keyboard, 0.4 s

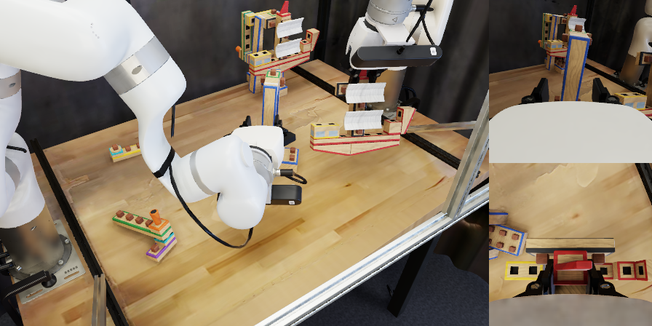R 277 462 850, -6 98 17, 99 4 14, 31. L 43 498 739, 17 8 98, 98 -15 -15, 57. Camera 700, 0 64 77, 100 0 0

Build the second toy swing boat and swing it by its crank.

R> a23 r4 s1 i1 q20 j4 x31 L> d13 w32 i5 j7
